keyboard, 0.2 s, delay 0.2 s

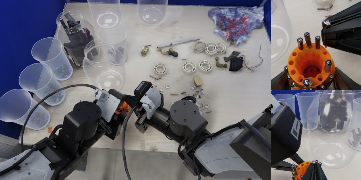R -33 465 201, -79 18 58, 59 0 81, 3. L -64 521 197, 44 57 70, 85 0 -53, 53. Camera 564, -2 90 44, 100 2 0

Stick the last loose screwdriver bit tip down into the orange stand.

R> a1 f2 s1 x3 L> x11
